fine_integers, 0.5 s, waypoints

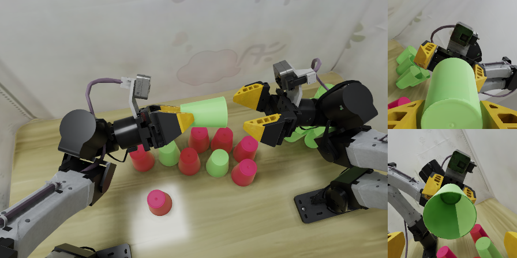R 199 -94 237, 21 97 14, 87 -12 -47, 86. L 214 18 245, 1 -100 7, -58 5 82, 45. Camera -5 61 713, 37 -10 -92, -25 -97 0
19921,-9449,23701,-13848,-6307,-10477,8643,21361,1810,24524,14488,-4489,5037,4516

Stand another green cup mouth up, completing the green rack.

19934,-9179,24286,-13724,-6369,-10387,8750,21361,1810,24524,14507,-4511,5024,3482
